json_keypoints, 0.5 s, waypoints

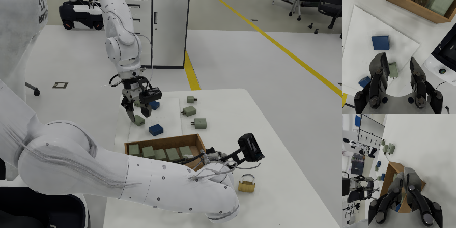R 543 -86 72, 28 88 -39, 38 -48 -79, 0. L 323 134 77, 15 -26 -95, -88 -48 0, 50. Camera 344 -656 612, 10 83 -55, 99 -12 0
{"right": {"points": [509.8, -191.7, 119.3, 539.4, -81.7, 80.3, 547.0, -91.2, 64.5]}, "left": {"points": [305.7, 165.3, 191.9, 292.2, 117.4, 77.2, 354.1, 151.0, 77.5]}}

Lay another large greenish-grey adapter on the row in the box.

{"right": {"points": [505.7, -192.6, 113.4, 534.2, -83.0, 72.6, 541.6, -92.6, 56.7]}, "left": {"points": [292.7, 231.5, 190.9, 286.1, 181.6, 76.4, 342.5, 224.0, 76.4]}}
